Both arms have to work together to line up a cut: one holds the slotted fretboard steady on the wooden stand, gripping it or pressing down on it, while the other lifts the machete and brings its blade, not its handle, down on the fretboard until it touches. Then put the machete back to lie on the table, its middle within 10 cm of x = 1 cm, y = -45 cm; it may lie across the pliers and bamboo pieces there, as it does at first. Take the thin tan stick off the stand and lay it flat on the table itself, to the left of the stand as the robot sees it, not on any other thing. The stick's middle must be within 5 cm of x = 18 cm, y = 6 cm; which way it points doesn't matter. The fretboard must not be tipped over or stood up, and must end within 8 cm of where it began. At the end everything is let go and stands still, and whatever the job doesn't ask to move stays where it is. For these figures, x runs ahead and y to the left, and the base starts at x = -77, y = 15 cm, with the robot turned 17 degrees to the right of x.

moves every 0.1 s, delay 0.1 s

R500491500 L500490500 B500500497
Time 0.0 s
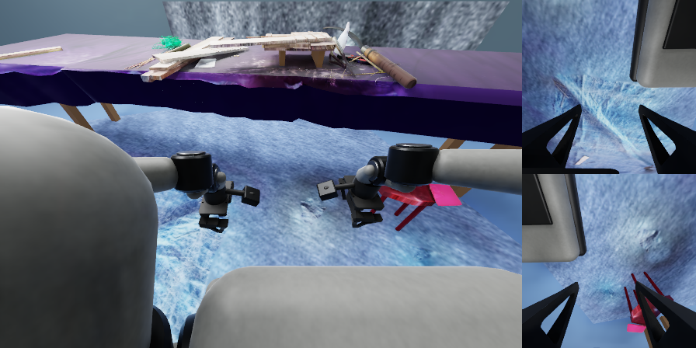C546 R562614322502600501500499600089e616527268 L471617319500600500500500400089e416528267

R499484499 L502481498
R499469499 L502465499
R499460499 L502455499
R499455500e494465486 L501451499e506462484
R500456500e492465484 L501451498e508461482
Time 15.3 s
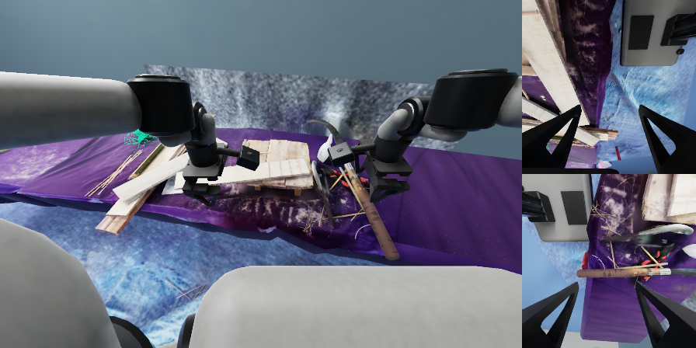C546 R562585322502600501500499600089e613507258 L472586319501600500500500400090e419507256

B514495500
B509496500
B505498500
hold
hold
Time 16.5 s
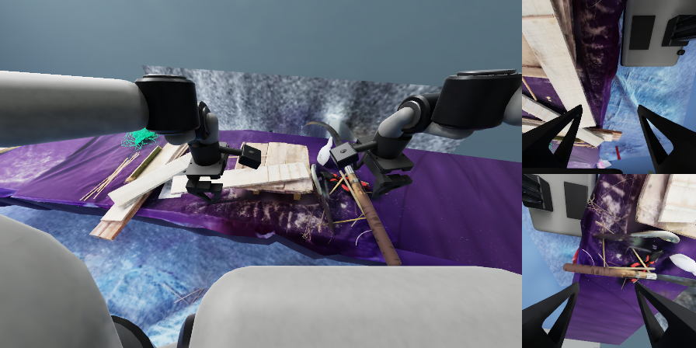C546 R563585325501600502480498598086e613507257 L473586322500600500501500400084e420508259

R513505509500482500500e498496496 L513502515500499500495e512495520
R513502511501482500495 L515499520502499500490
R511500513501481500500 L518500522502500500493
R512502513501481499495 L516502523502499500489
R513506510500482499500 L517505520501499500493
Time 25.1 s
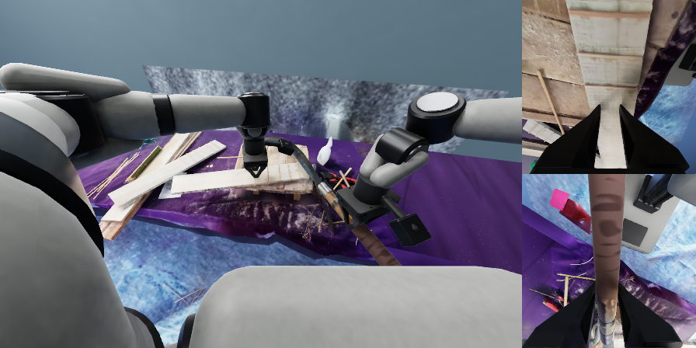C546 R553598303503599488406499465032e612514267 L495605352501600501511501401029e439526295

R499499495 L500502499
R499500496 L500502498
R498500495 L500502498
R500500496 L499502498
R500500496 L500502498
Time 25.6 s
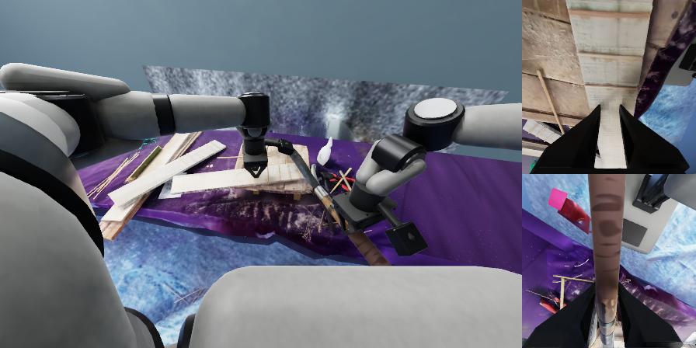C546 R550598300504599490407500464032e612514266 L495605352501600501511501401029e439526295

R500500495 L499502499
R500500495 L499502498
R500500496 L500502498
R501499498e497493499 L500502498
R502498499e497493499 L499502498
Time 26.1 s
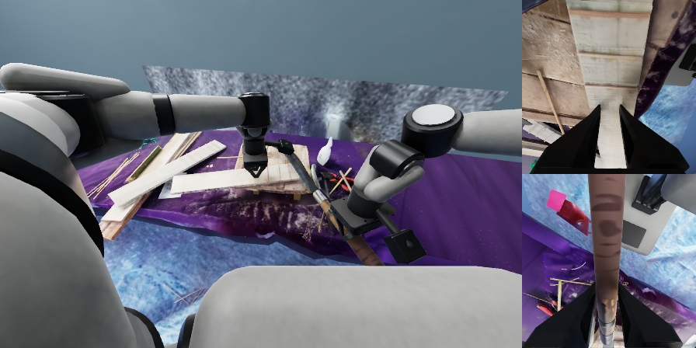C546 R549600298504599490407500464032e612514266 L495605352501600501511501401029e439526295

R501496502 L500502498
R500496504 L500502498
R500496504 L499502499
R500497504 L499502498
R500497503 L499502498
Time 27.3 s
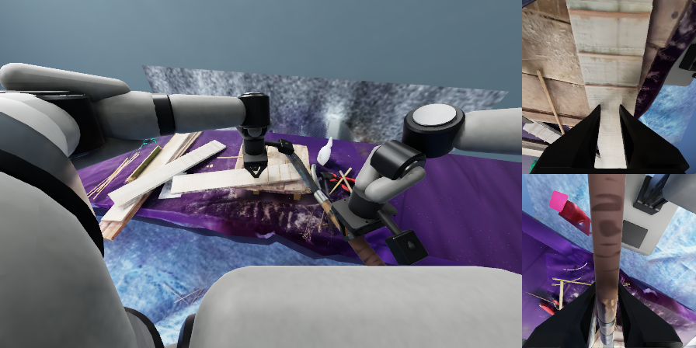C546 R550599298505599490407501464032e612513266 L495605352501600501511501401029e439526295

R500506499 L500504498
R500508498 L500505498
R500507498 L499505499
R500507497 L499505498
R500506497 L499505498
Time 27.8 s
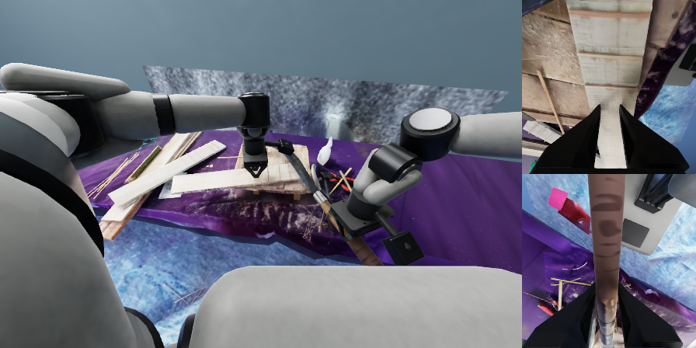C546 R550602299505599491407502464032e612514266 L495605352501600501511501401029e439526295

R500506497 L499504498
R500506497e497497503 L499505498
R500505496e496496503 L499505498
R500502498 L499505498
R500503497 L499505498
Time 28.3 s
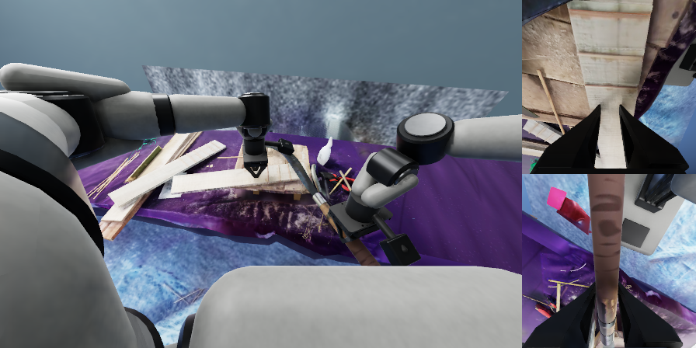C546 R550604299505599491407502464032e611514267 L495605352501600501511501401028e439527295

R500503497 L499505498
R501503497 L499505498
R500503497 L499504498
R500503497 L499504498
R500502497 L499505498
R501502497 L499505498
R501501498 L499504498
L499505498
L499505498
L499505498
L499504498
L499505498
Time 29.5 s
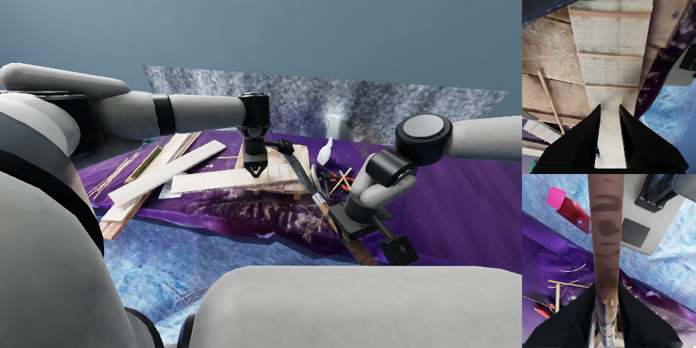C546 R550604299505599491407502464032e611513267 L495605352501600501511501401028e439527295

L499504498
L499504498
R503489504 L499505498
R507480509 L499505498
R514478520501502500490 L499505498
R520480533503505500490 L499505498
R521485532503507500490 L499505498
R518490528503507501490 L499504498
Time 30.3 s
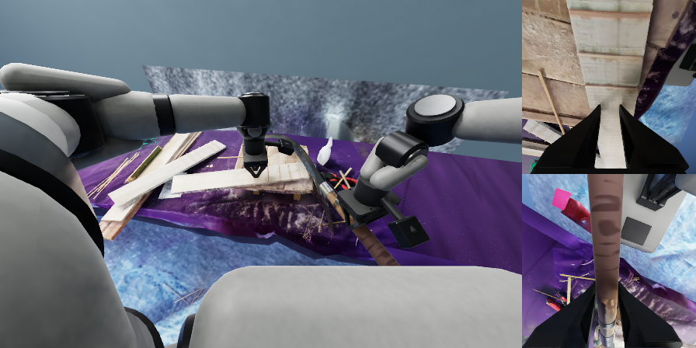C546 R556599306505599490405501468032e611512267 L495605352501600501511501401028e439527295

R518492530503506501490 L499505498
R521494534503507501490 L499504498
R522496534503507501490 L499504498
R519496532502506501490 L499505498
R519496532502506501490 L499505498
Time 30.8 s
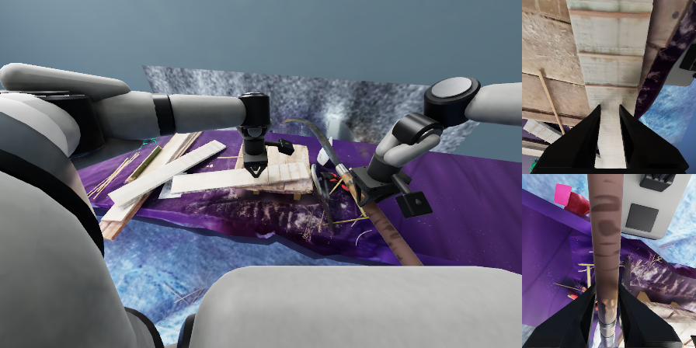C546 R566597320502600493402501480032e611512268 L495605352501600501511501401028e439527295

R519496534503506501490 L499505498
R519497534504506501490 L499505498
R519498533503507501490 L499505498
R513511525502505501490 L499498498
R509523520502502501490 L499492498
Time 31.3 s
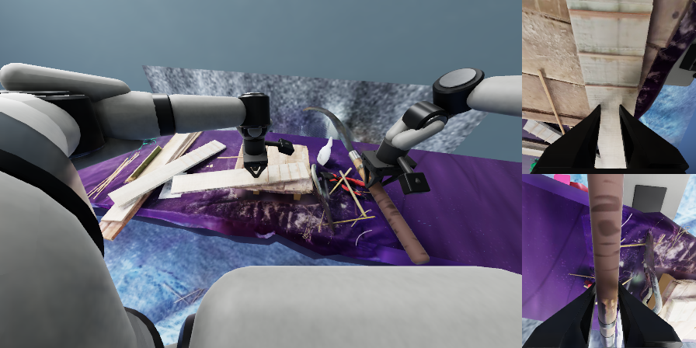C546 R577599335501600496400501492032e611516273 L495605352501600501511501401028e439526295

R504527514501501501490 L499487498
R501530509 L497483504
R499529507 L495482509
R497520506 L494487508
R497513504 L491493516499501500500
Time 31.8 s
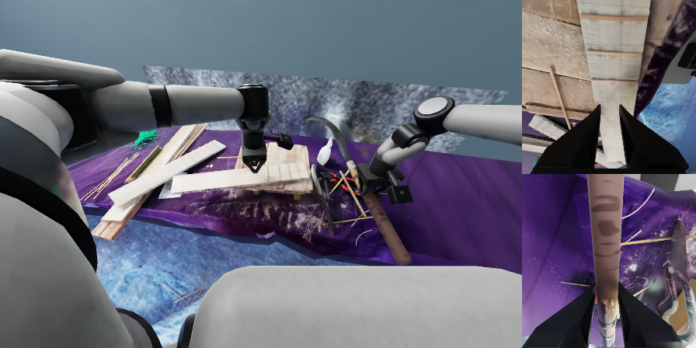C546 R580615338501600495400500493032e611525278 L494601354500600501510501400028e440524295

R499507507 L488499523
R499505508 L484501529499501500500
R499505507 L487501527
R498505507 L490502525498502500500
R499505507 L489503525
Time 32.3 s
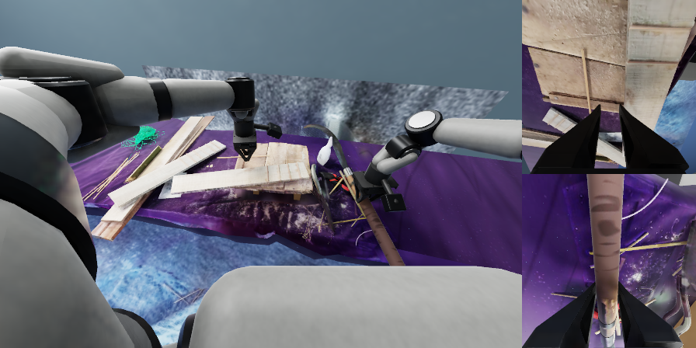C546 R579621338500600495400500493032e611529279 L486600367500600501508501400028e442524296

R499503505 L490502523499502500500
R499501503 L491502520
R499501502501501500525 L497502510
R499501502501501500525
R500501502500500500523 L503499497
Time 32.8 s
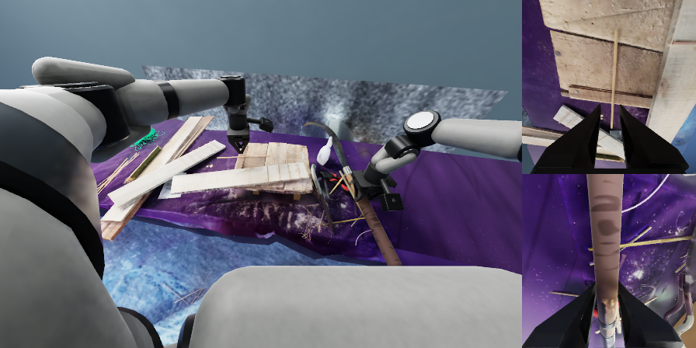C546 R579622339500600497400500494041e611530279 L481602377499600501506501400028e446526299

R500499501500499500505 L502498497
R500498501 L501498497
R500498500 L502498498
L502498499
hold
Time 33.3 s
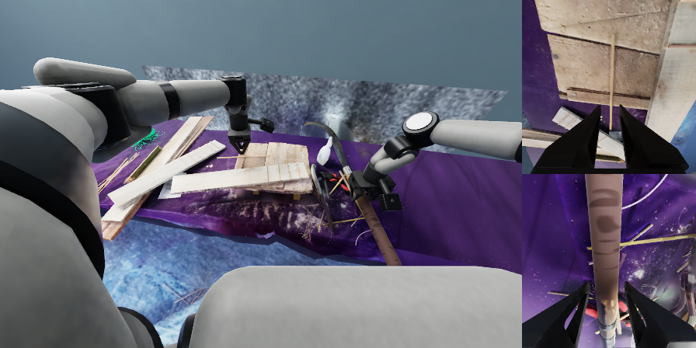C546 R579622340500600498400500494054e611530279 L482602376500600500506500400028e446526299

hold
R499490498
R500482496
R502470493
R506464492
R506472493
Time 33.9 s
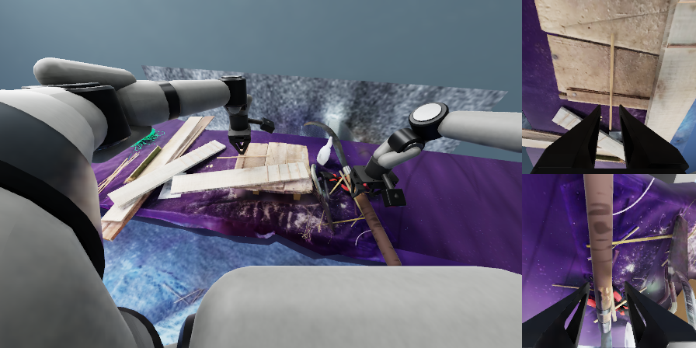C546 R577614339498600498400498493054e611527277 L482602376500600500506500400028e446526299

R505476494
R504479492
R504480492
R505482496
R504487495
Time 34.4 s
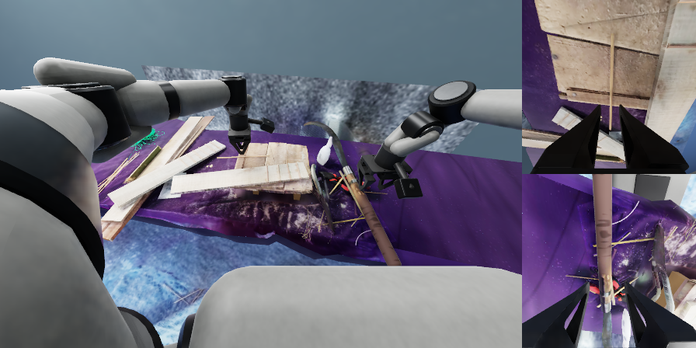C546 R578603337498600499400498493054e612519273 L482602376500600500506500400028e446526299

R503490494
R503491495
R503492496
R503493496
R503494496
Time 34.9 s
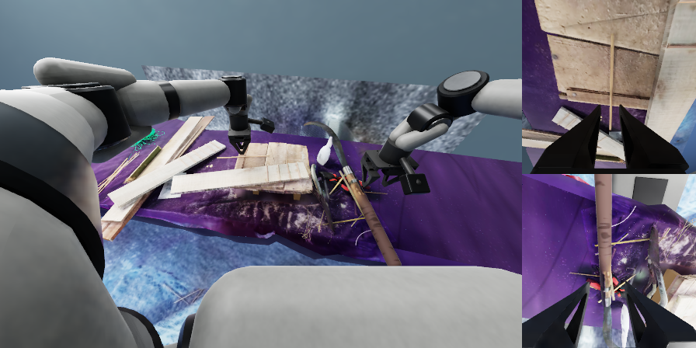C546 R578599335498600499400498493054e612517271 L482602376500600500506500400028e446526299

R503494496
R503494496
R503495496
R503497497
R503499497
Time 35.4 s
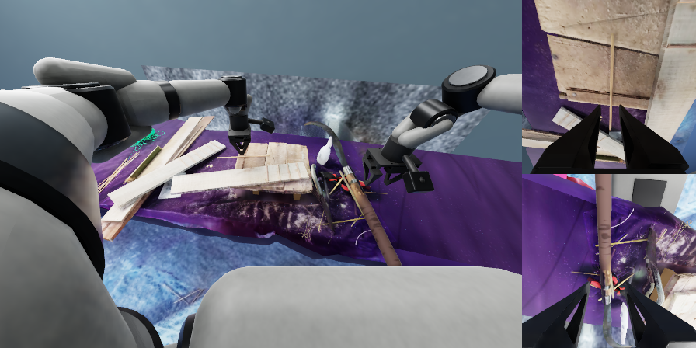C546 R578597335498600499400498493054e612515271 L482602376500600500506500400028e446526299

R503499497
R503499497
R502499498
hold
hold
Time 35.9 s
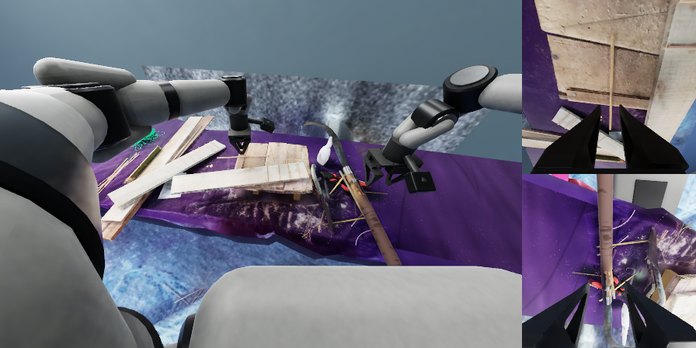C546 R579597334499600498400499494054e612515270 L482602376500600500506500400028e446527299

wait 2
L500505500
L500510500500501499500
L500512500
L500508500
L500505502
L499505502
L500507502
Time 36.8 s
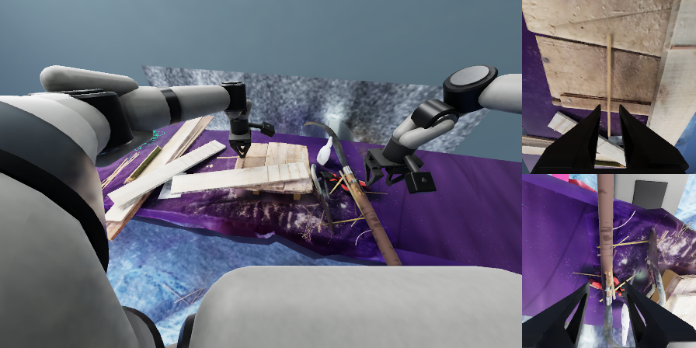C546 R579597334499600498400499494054e612515270 L483605375501600499505498400028e445528299

L499506502
L498505502
L497505502
L498506503
L498505503
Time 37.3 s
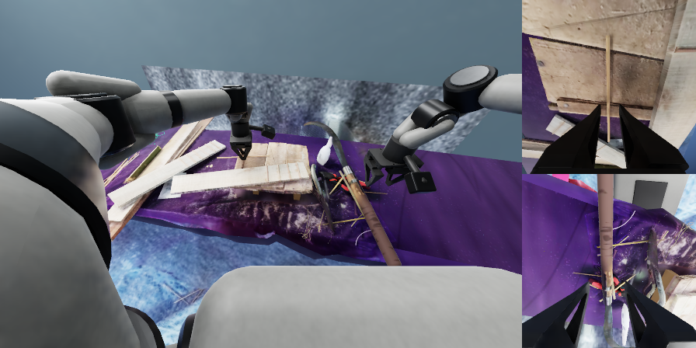C546 R579597334499600498400499494054e612515270 L483608375502600499505498400028e446530300

L498503503501500501472
L498503502501500501472
L498503501501500500486
L499502501
L498503501
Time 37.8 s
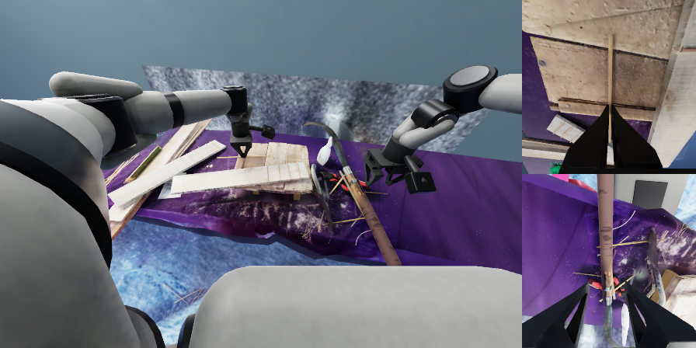C546 R579597334499600498400499494054e612515270 L483608376501600499505499400003e446530300

L499502501
L499502501
L500502501
L500502501
L500502501
L500502501
L499502501
L499502501
L500502501
L499491501
L497480501
L489478500499494500498
L481480499497488500498
L474490499495483499498
L468497499495481498498
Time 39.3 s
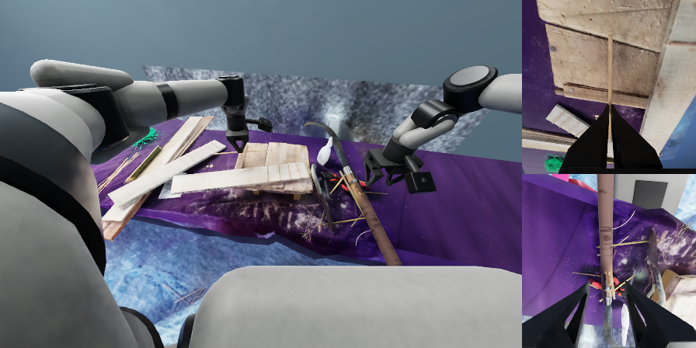C546 R579597334499600498400499494054e612515270 L479602376502600497514497401003e445527299

L466500499495480498498
L467501498494480498498
L469502497494480498498
L470501497495480498498
L471502497495481498498
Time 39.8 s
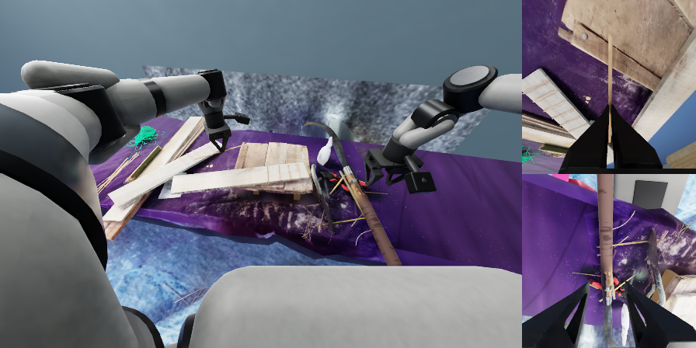C546 R579597334499600498400499494054e612515270 L463601376506599491545489411003e444527299

L470502498494481498498
L474507497494482498498
L481510498496484498498
L490519497497492499498
L495523497
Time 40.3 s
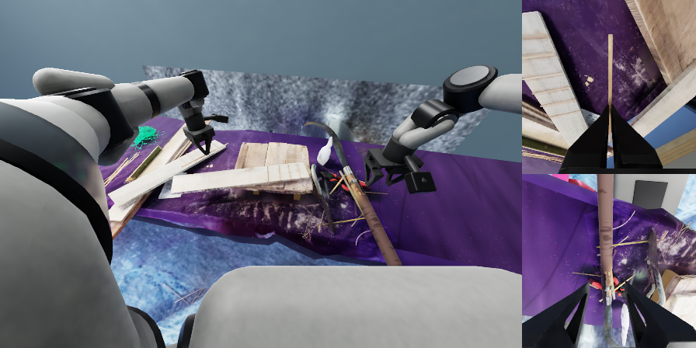C546 R579597334499600498400499494054e612515270 L451604375514598486568480430003e445529300

L498524497
L498518499
L497509501
L497506501
L498507500
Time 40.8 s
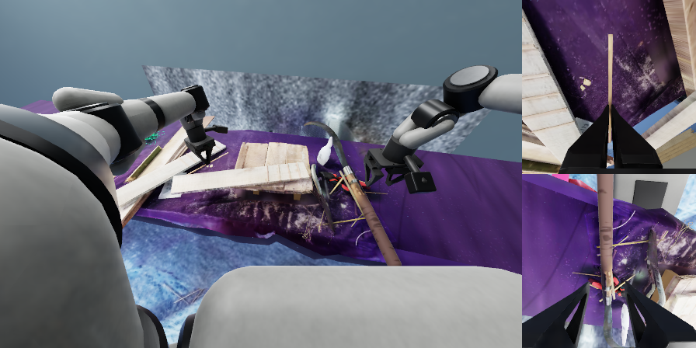C546 R579597334499600498400499494054e612515270 L450613373514598484569479431003e445534301

L498508499
L499507499
L500505500
L500504500
L500504500
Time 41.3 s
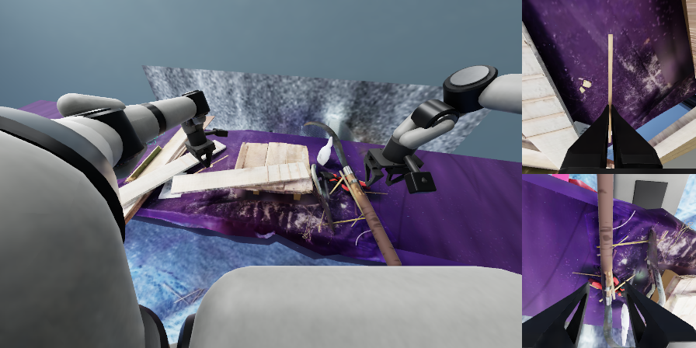C546 R579597334499600498400499494054e612515270 L450617373513598484569479431003e445536301

L500504500
L500503500
hold
hold
hold
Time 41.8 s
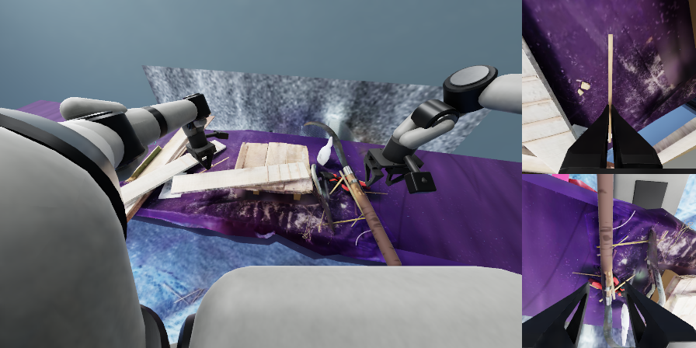C546 R579597334499600498400499494054e612515270 L450619372513598484569480431003e444537301

hold
hold
hold
hold
L500505500503500502498
L500510499505500503498
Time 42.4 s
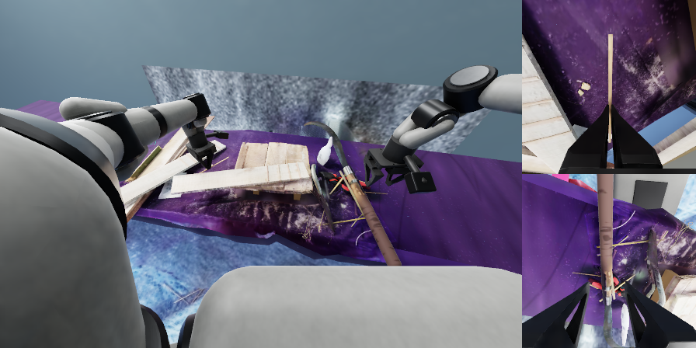C546 R579597334499600498400499494054e612515270 L450619373513598486569481430003e444537300

L499512496503499503498
L497510496
L497507498
L499504499501500501498
L499504499
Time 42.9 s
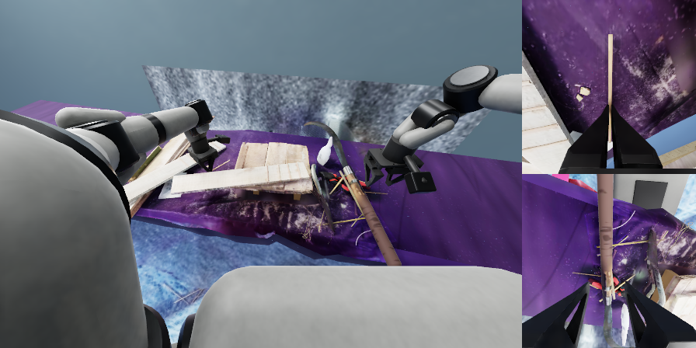C546 R579597334499600498400499494054e612515270 L450623372510599490569486429003e442540299

L500505499
L499506499
L499503499
L498501499
L498499500500499501514
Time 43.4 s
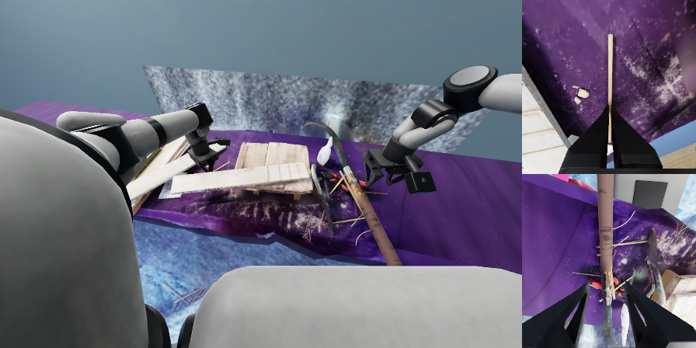C546 R579597334499600498400499494054e612515270 L450625372509599491569487429003e441541299

L499498500499499500514
L499497500499499500512
L499497500
L500498499
L500498499
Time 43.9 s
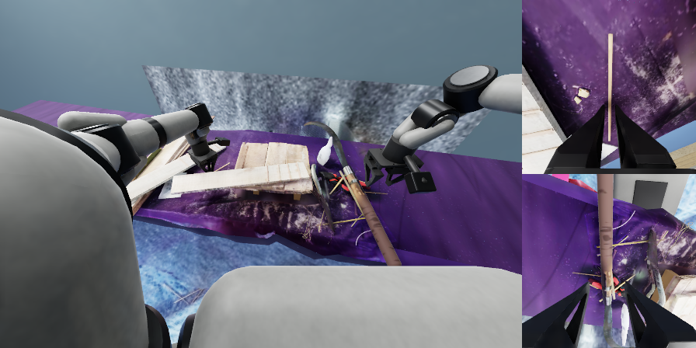C546 R579597334499600498400499494054e612515270 L450625372510599490570486430016e442541299

L499498499
L499498500
hold
L499487501
L497476502
L496463505
L495459505
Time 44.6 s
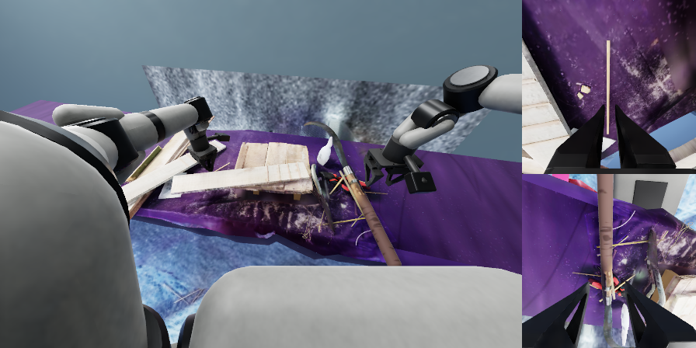C546 R579597334499600498400499494054e612515270 L450619373511599490570485430016e442537299

L497453508
L498449511
L497456510
L501467508
L501484504
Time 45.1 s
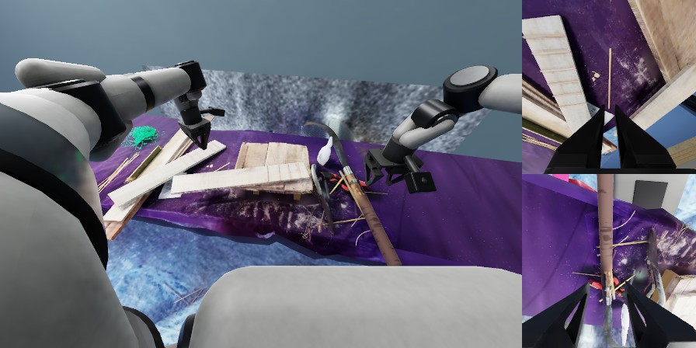C546 R579597334499600498400499494054e612515270 L449597377511599491571486431016e444526299

L500496501
hold
L499502499
L498502499
L499501499
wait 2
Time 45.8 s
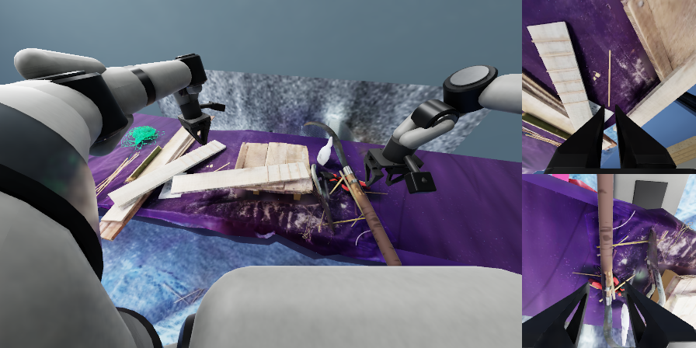C546 R579597334499600498400499494054e612515270 L449594377510599491570486430016e445524299

hold
hold
hold
hold
hold
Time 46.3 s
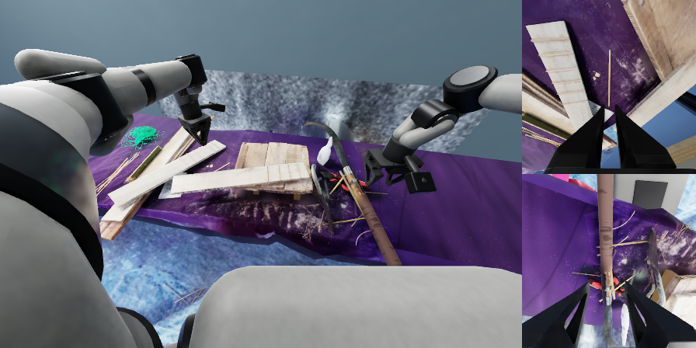C546 R579597334499600498400499494054e612515270 L449595377510599491570486430016e445524299

hold
hold
hold
hold
hold
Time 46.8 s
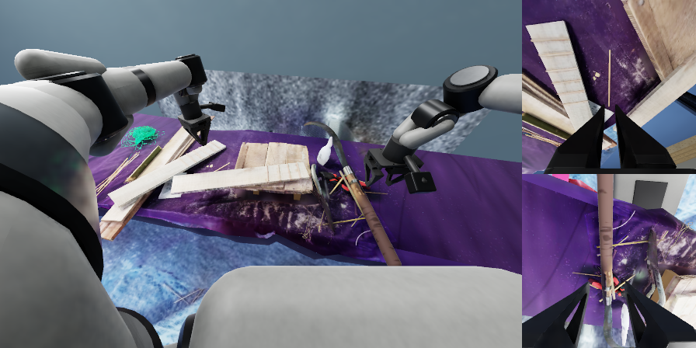C546 R579597334499600498400499494054e612515270 L449595377510599491570486430016e445524299

done
